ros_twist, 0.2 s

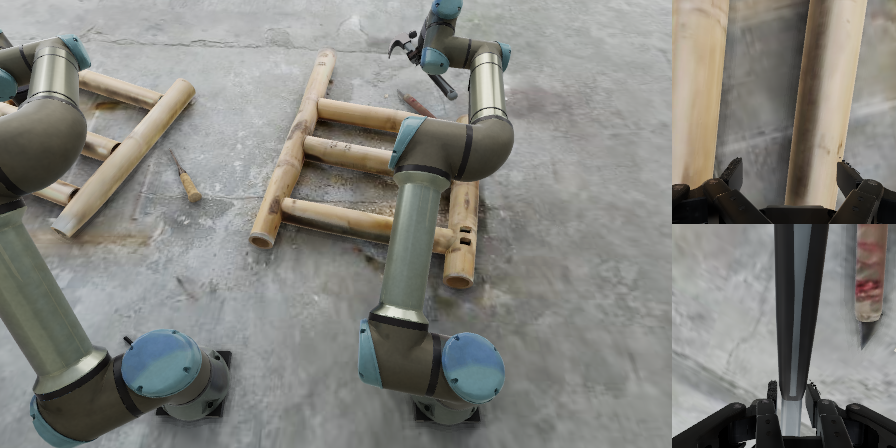R 1012 -308 109, 48 0 -88, -43 87 -23, 29. L 634 746 116, 0 0 -100, 97 -24 0, 87. Camera -155 -17 952, 52 -1 -85, 1 -100 2

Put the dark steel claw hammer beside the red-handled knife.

right_twist: {linear: {x: 0.006, y: 0.001, z: -0.026}, angular: {x: 0.00, y: 0.00, z: 0.00}}
right_gripper: {position: 0.000}
left_twist: {linear: {x: 0.000, y: 0.000, z: 0.000}, angular: {x: 0.00, y: 0.00, z: 0.00}}
left_gripper: {position: 0.088}
